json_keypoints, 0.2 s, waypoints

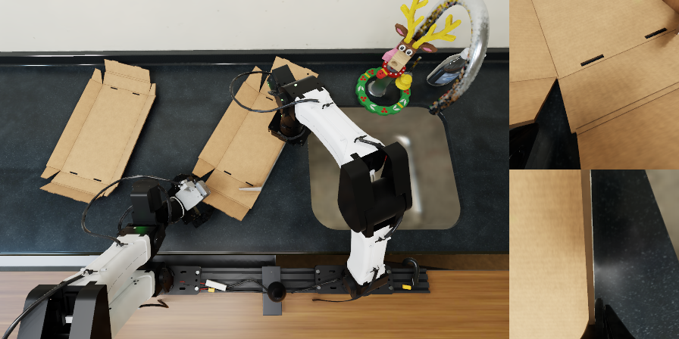R 381 -86 49, 1 2 -100, -46 -89 -2, 2. L 233 147 21, 51 -61 -60, -83 -54 -16, 95. Camera 90 1 780, 26 1 -96, 0 -100 -1
{"right": {"points": [380.6, -87.5, 168.8, 386.6, -75.6, 49.0, 376.2, -95.4, 48.6]}, "left": {"points": [171.1, 220.3, 93.2, 185.3, 115.6, 12.2, 280.6, 178.2, 30.1]}}

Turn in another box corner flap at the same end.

{"right": {"points": [383.5, -88.4, 160.8, 388.7, -80.1, 40.8, 379.6, -97.9, 40.8]}, "left": {"points": [191.3, 216.5, 109.6, 203.6, 116.7, 22.2, 299.0, 180.3, 40.0]}}
